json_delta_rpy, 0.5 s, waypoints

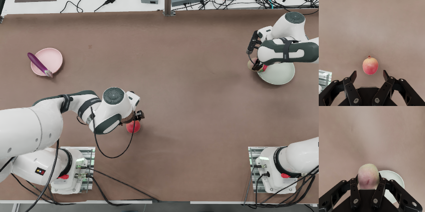R 510 -479 110, 1 -2 -100, 90 -44 2, 63. L 193 203 111, -1 0 -100, 23 -97 -1, 88. Camera -28 31 1059, 30 3 -95, -1 -100 -3

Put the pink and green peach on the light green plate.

{"right": {"position": {"x": -0.2, "y": -140.0, "z": -2.9}, "rotation": {"roll": 1.2, "pitch": 0.9, "yaw": 0.6}, "grip": 0.26}, "left": {"position": {"x": 0.5, "y": -0.2, "z": 0.7}, "rotation": {"roll": 0.1, "pitch": -0.1, "yaw": 0.0}, "grip": 1.00}}
